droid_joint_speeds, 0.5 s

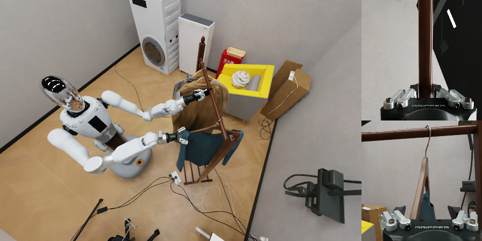R joints 33 91 -57 61 91 -1 20, 745 298 1237, 75 66 0, 66 -75 -7, 78. L joints 3 -70 -36 -81 -79 -19 -25, 709 554 1413, 69 58 42, -32 -27 91, 25. Camera 877 -83 2074, -27 43 -86, 84 54 0

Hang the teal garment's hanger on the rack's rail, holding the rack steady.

[-0.02, -0.45, 0.03, 0.77, 0.01, -0.02, 0.33, 0.09, 0.00, 0.00, 0.00, 0.00, 0.00, 0.00, 0.00, 1.00]
